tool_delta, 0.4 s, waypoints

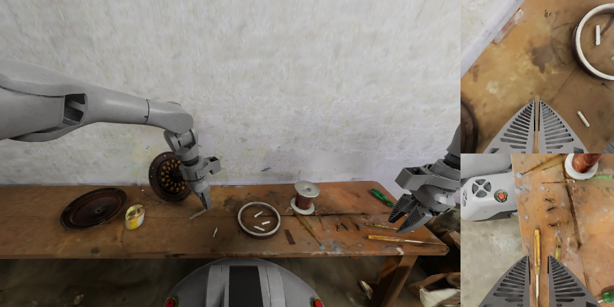R 536 516 404, -18 98 2, 13 0 99, 34. L -101 562 536, 14 99 10, 61 0 -79, 7. Base. Camera 595, -1 51 86, 100 2 0

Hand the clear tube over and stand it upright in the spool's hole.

R500500500500500500502 L514502409490500548497 B500500500
